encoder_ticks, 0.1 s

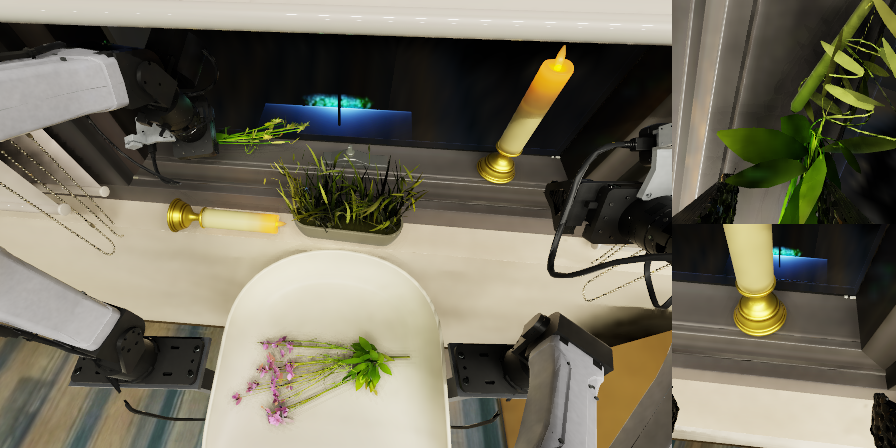R joints -42 28 45 -58 -35 -27, 190 -349 240, 84 1 -54, 1 -100 -1, 94. L joints -15 91 70 -42 -11 -114, 377 243 143, 47 7 -88, 86 17 47, 40. Camera -79 -23 573, 54 2 -84, 2 -100 -1
1568,2369,2558,1392,1647,1745,94,1877,3083,2842,1567,1921,754,40

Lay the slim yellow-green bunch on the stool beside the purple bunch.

1568,2369,2558,1392,1647,1745,94,1882,3098,2829,1614,1924,771,39
